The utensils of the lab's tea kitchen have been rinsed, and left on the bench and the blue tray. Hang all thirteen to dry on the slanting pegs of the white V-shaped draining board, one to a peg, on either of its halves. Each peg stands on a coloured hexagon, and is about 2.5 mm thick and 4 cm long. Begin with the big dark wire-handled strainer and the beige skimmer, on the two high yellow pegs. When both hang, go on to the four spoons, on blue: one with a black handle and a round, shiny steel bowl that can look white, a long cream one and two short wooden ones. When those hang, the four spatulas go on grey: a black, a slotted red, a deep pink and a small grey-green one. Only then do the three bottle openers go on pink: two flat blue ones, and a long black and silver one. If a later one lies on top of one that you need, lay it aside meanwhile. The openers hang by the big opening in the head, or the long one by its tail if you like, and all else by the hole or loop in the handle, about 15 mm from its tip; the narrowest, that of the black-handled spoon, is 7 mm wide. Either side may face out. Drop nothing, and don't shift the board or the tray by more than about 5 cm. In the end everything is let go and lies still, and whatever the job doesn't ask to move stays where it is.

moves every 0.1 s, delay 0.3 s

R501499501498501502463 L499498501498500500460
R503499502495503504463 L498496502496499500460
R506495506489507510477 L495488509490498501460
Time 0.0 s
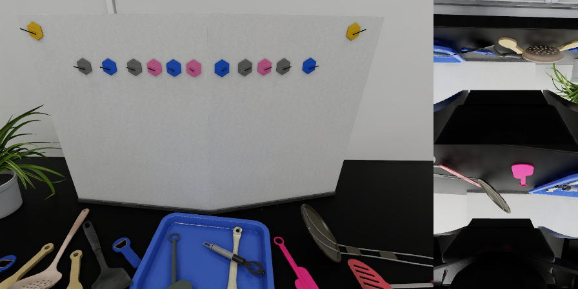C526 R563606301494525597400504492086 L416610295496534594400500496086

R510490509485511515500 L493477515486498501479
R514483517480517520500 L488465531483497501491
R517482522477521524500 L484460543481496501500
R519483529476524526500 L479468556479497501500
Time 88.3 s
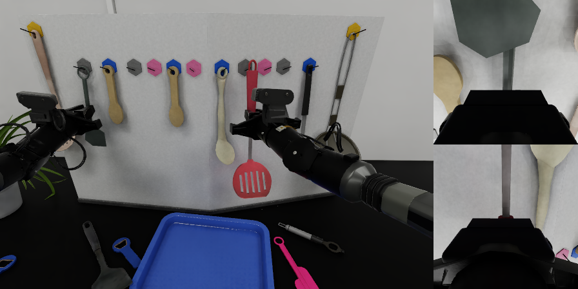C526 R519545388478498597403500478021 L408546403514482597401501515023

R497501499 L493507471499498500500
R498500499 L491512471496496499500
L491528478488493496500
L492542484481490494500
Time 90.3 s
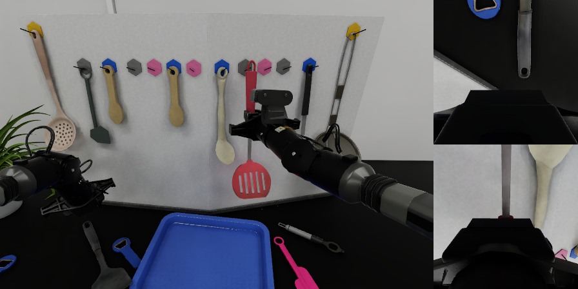C526 R519545388478498597403500478021 L409613372486591539419513442042

L492523485489498503500
L492515486491499504500
L492512486491499504500
L491511486491499504500
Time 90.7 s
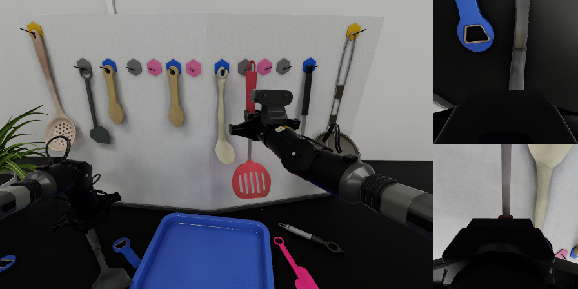C526 R519545388478498597403500478021 L410623370488596527423508437042

L492511486492500504500
L492511486492500504500
L492509488493500504500
L493508490494500503500
L495505493496500503500
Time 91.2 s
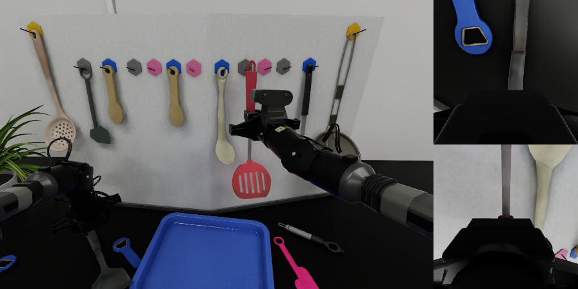C526 R519545388478498597403500478021 L410624369487596525423506436042

L497502496
L498501498
hold
hold
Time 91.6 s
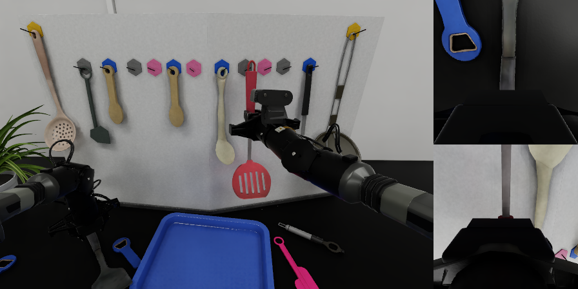C526 R519545388478498597403500478021 L408626367484597520423501436042

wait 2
R501500502 L501506501
R501501503 L501513501
R501501504 L501522502
R501500504 L501529504
R501498505 L501526504
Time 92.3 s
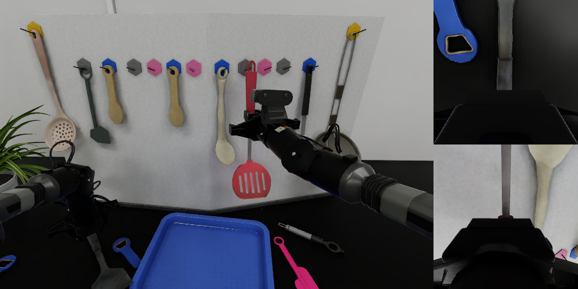C526 R519546388478498597403500478021 L408627366484597519423500436042

R502497505 L501520504
R502495505 L500510505
R502495504 L500504505
R503495505 L500501504
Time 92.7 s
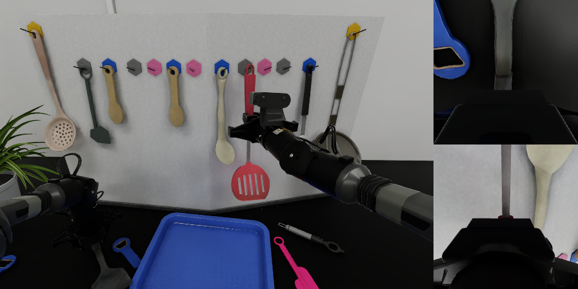C526 R518548389477499597403500477021 L408636365484597518423499436042

R503495505 L500500504
R503494505 L500500503
R503494505 L500500503
R503494505 L500500503501500499460
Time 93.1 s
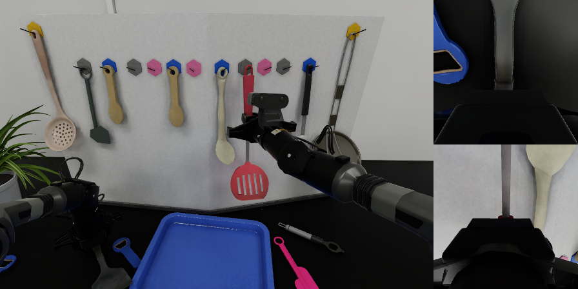C526 R517548391477499597403500477021 L409637366484597519423499436042

R503495505 L500500502500500499460
R504495504 L500500501500500499472
R504494503 L500499501500500499480
R504493502 L500499501500499500480
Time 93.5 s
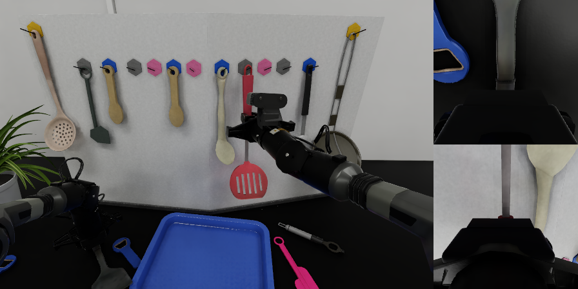C526 R517548392477499597403500477021 L409637366484597519423500436021

R503493502 L500499501500499500480
R503494501
R503494501
R503495500
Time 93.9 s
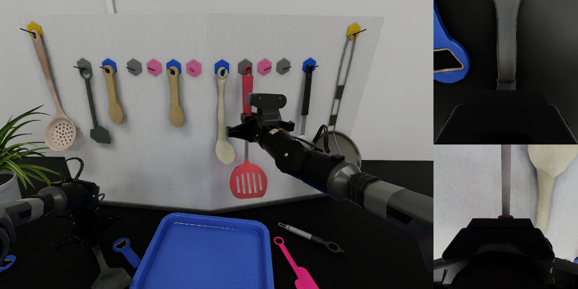C526 R517548392477499597403500477021 L409637366484597520423500436021

R502496500
R501498500
R500498500
hold
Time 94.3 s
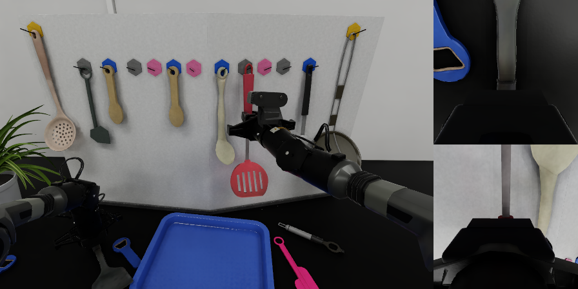C526 R518547393478498597403500478021 L409637367484597520423500436021

hold
hold
hold
R499502503 L500495500
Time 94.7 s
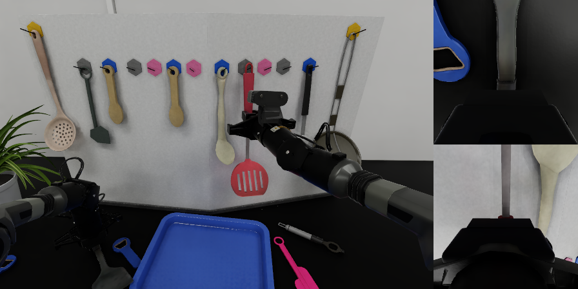C526 R518547393478498597403500477021 L409637366484597519423500436021

R498504506 L500491501
R499507507 L499479501501501500490
R499511506498500499490 L499469501
R500510504 L502455505509506499490
R500507503 L504445509516510499490
R500505502 L509437515525516500490
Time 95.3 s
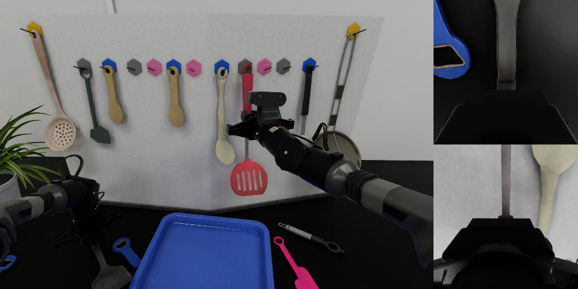C526 R518549394477499597403500477021 L408634366484597518424499435021

R500504501 L513435521531520501490
R501503501500501500514 L517433524535521502490
R501502500500501500514 L520430526537521504490
R501502495500500499511 L522427524539520506490
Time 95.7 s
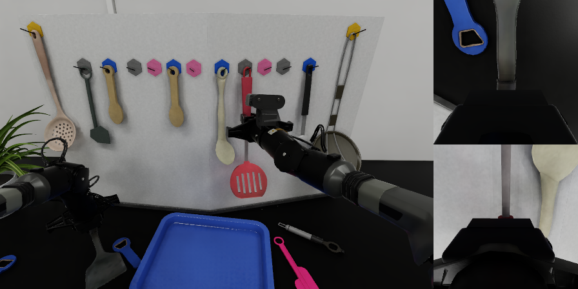C526 R517550395477500597403500477021 L411616369488592538416511448021

R502503490 L523423524540519507490
R504504480 L524419521541517508490
R505504473 L526415519542516509490
R508512473496499499500 L527412516543513510490
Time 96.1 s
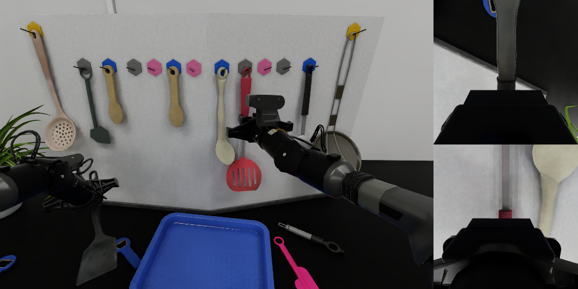C526 R518550393477500597403501477033 L417596374498571571405522475021

R510520476492498498500 L527408513544512510490
R511539480483496495500 L527405508544510509490
R515558483474495493500 L527403504545509510490
R517573484467494491500 L527405502543507510490
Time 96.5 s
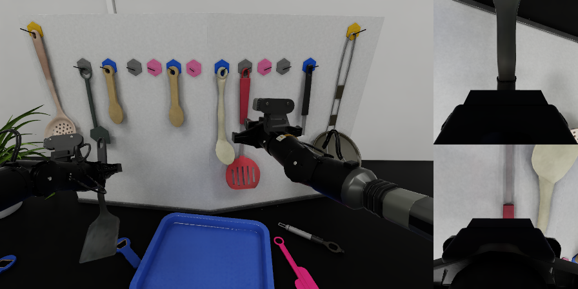C526 R521551386477502597403501477033 L424578377504546589402518495021

R518581483463494491500 L526408500542505509490
R518583480461496491505 L522419501536503505490
R519583476460497491505 L518426503532501503490
R522581472459499491500 L514441509526501501490
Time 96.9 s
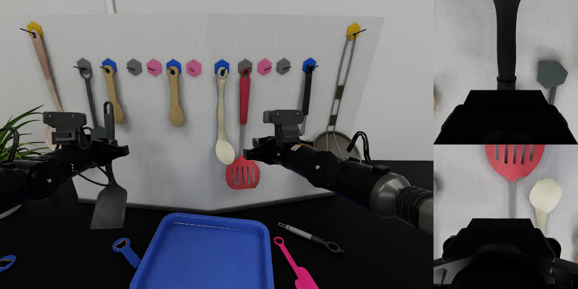C526 R527567380473531591404501471033 L433557379511515598401507510021

R523579470458500490500 L511456515520500500490
R524576468457502490500 L508469516516500499490
R525575465457503490500 L507474514514500499490
R525575461456504489500 L504473507513500498490
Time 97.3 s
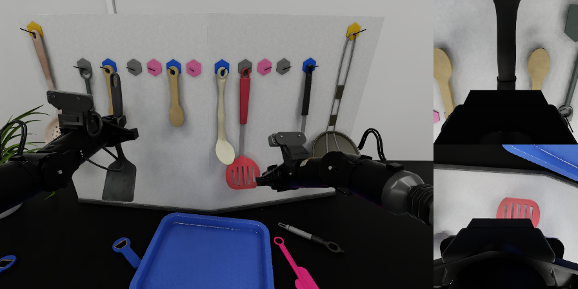C526 R535588371477567571405499469038 L438544382514497599401501515020

R525575458455504488500 L501470502513499498490
R520572459460504489500 L500469498514499498490
R516569461465503491500 L500469497514499498490
R510556468474502494500 L499471497513499497490
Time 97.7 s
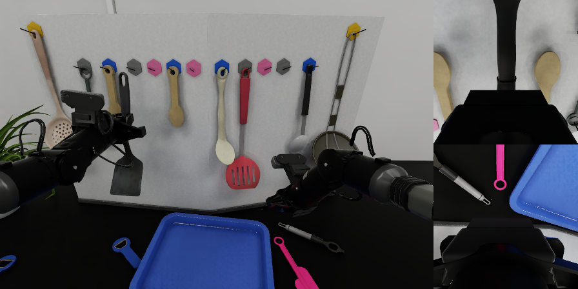C526 R543607362488591539403499474038 L440546387515497599401500515020

R506544472479501496500 L499471497513499498490
R503531475484500498500 L499473497512499498490
R502524476486500499500 L499478497510499498490
R502520476487500499500 L499484498507499499490
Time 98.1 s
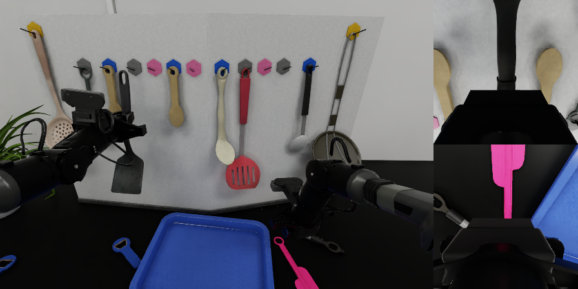C526 R547621357496598520403501477038 L441544387515493599401500515020

R502519477487500499500 L499491498504500499490
R501519477487500499500 L499496499
R501519477487500499500
R501516479489500499500
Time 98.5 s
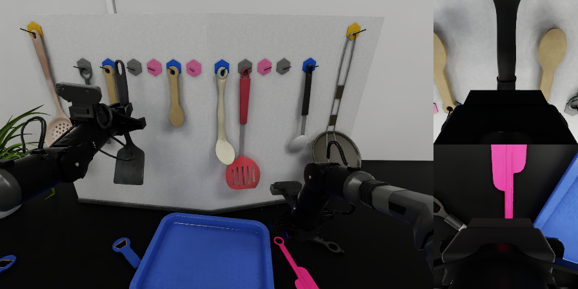C526 R547622357496598518403501477038 L441538386514485598401500514020

R500510485493500500500
R500504492496500500500
R499501496
R499500498
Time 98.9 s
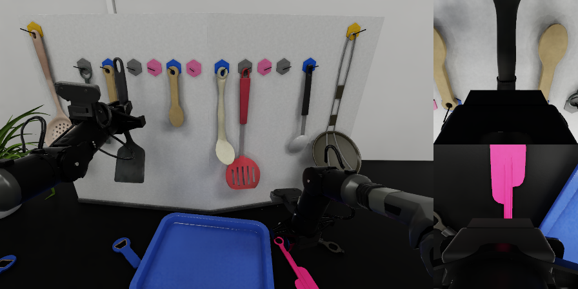C526 R548626352498600509403500477038 L441538386514485598401501515020

hold
hold
hold
R499508501 L501502504
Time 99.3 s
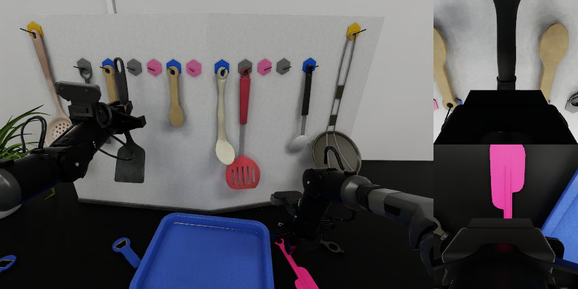C526 R548627351498600507403500477038 L441538387515485598401501515020

R499516501 L502503507
R499525500 L503504510
R499530502 L503504512
R499526503 L502502511
R499521503 L502501509
R499512503 L501499505
R499505503 L501497502
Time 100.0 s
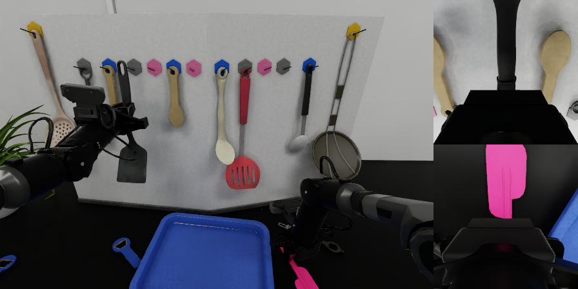C526 R548635350498600506403499477038 L441540390515486598401501515020

R499501503 L500496500
R499500503 L500496499
R499500503 L500496499
R499500503 L500496499
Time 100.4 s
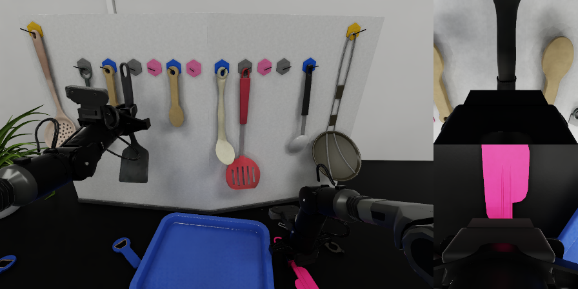C526 R548638350498600506403499477038 L442541391515486598401501515020

R499500502501499500461 L500496499
R500500501501500500461 L500497499
R500500500500500500476 L500497499
R500500500500500500487
R500500500500500500487
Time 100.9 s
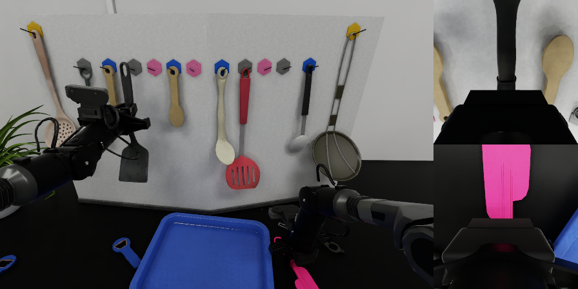C526 R548638351498600507403500477013 L442541391515485598401500515020

R500500500500500500487
hold
hold
hold
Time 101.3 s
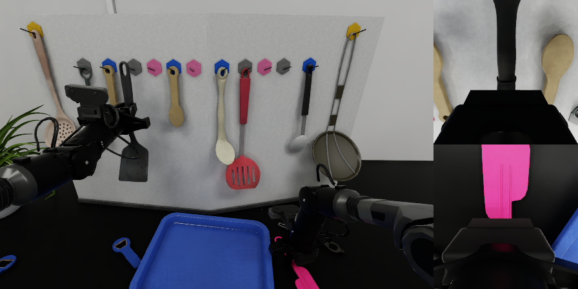C526 R548638351498600507403500477013 L442540391514485598401501515020

hold
R500495500 L502499500
R501491500 L503498500
R500481500 L502498500
R499472500
R499459504504500501490
R499452507507500503490 L501502500
R496440512514499507490 L501502500
R494431515520498511490 L501502500
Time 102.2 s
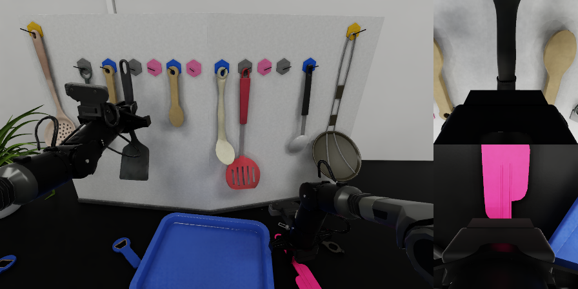C526 R547633352497600508403499477013 L442539391514484598401501515020

R491423519526498514490
R489420524531497515490
R489419528534497515490
R490419529536498514490
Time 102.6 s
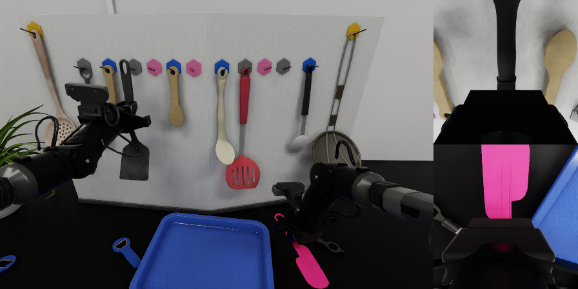C526 R546614355488596524404495474013 L442539391515484598401501515020

R493419529537500513490
R495417529537501512490
R499414529538503511490
R502411528538505511490
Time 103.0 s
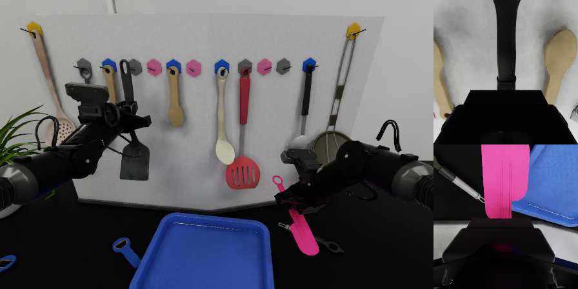C526 R541589363472577557406491466013 L442539391515484598401501515020

R506408527538507510490
R510406526538509509490
R514405526537511509490
R517403525536512509490
